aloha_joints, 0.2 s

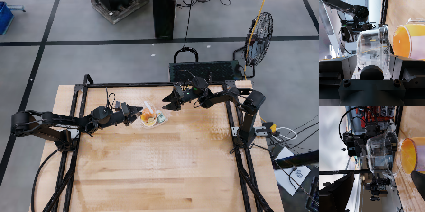R joints -41 110 43 66 -61 91, 161 -51 173, -33 94 -1, -1 -1 -100, 79. L joints 17 85 26 51 -4 -89, 125 68 176, 35 -93 -14, -2 14 -99, 52. Camera -211 -28 996, 40 0 -91, -2 -100 -1
[0.305, 1.480, 0.446, 0.891, -0.068, -1.549, 0.65, -0.718, 1.914, 0.758, 1.154, -1.072, 1.588, 0.99]

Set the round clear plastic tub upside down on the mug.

[0.286, 1.524, 0.432, 0.982, -0.089, -1.566, 0.52, -0.718, 1.914, 0.758, 1.154, -1.072, 1.588, 0.99]
